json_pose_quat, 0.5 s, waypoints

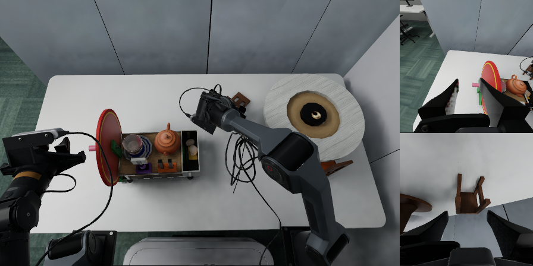R 447 -102 85, 52 -37 -77, 58 81 0, 85. L 223 342 288, 81 14 -57, 16 -99 -1, 45. Camera 2 12 837, 41 -2 -91, -1 -100 1
{"right": {"position": [0.447, -0.102, 0.085], "rotation": [0.323, 0.287, 0.896, -0.104], "gripper": 0.085}, "left": {"position": [0.223, 0.342, 0.288], "rotation": [0.040, -0.883, -0.070, -0.463], "gripper": 0.045}}

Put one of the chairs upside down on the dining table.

{"right": {"position": [0.458, -0.107, 0.064], "rotation": [0.326, 0.281, 0.897, -0.102], "gripper": 0.086}}
